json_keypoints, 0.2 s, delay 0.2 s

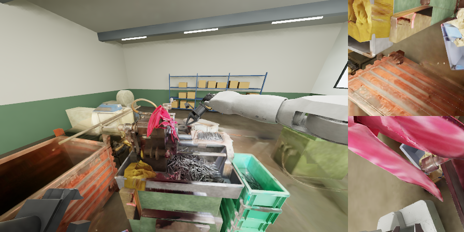R 711 -27 221, -17 68 -71, 79 -33 -51, 11. L 271 314 164, 55 -1 -83, -83 0 -55, 89. Base. Camera 142 58 487, 94 0 -35, 0 -100 0
{"right": {"points": [731.7, -109.5, 305.8, 698.7, -22.3, 228.7, 722.9, -32.4, 213.0]}, "left": {"points": [205.2, 314.9, 263.8, 225.8, 314.4, 133.5, 316.9, 314.0, 193.8]}, "base": [0.0, 0.0, 0.000]}

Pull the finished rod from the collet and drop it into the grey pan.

{"right": {"points": [731.6, -109.6, 305.8, 698.4, -22.2, 228.9, 723.2, -32.6, 212.8]}, "left": {"points": [205.1, 314.9, 263.7, 225.8, 314.4, 133.5, 316.8, 314.1, 193.7]}, "base": [12.0, -15.7, 0.015]}
